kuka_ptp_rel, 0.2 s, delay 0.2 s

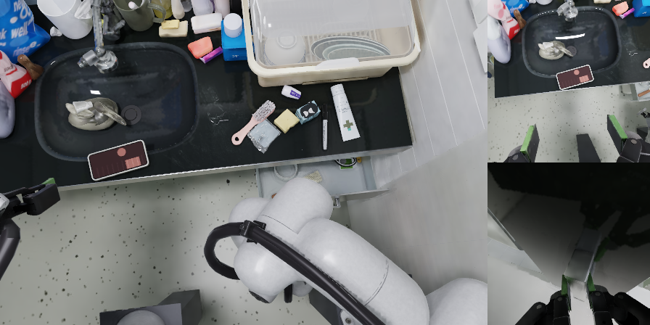R joints 45 79 9 -120 -96 103 91, 284 -218 -240, 69 -61 -39, 50 0 87, 23. L joints 6 -63 6 -161 2 125 9, 344 363 396, 46 1 -89, 2 -100 0, 87. Camera 225 14 990, 20 -2 -98, -11 -99 0

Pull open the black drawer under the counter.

R: PTP_REL {A1 1.27, A2 0.64, A3 1.20, A4 -0.57, A5 1.39, A6 -0.68, A7 1.45}
R: GRIP(0.0)
